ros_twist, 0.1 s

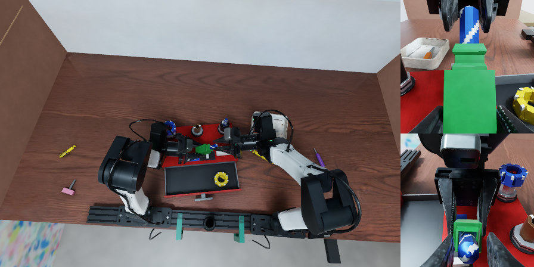R 259 0 162, -5 95 -30, 100 7 4, 26. L 255 53 105, 6 -99 -14, -100 -6 0, 30. Camera -15 52 931, 38 1 -92, 7 -100 1

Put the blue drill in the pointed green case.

right_twist: {linear: {x: 0.021, y: -0.043, z: 0.095}, angular: {x: 0.04, y: -0.19, z: -0.02}}
right_gripper: {position: 0.026}
left_twist: {linear: {x: 0.000, y: 0.000, z: 0.000}, angular: {x: 0.00, y: 0.00, z: 0.00}}
left_gripper: {position: 0.000}
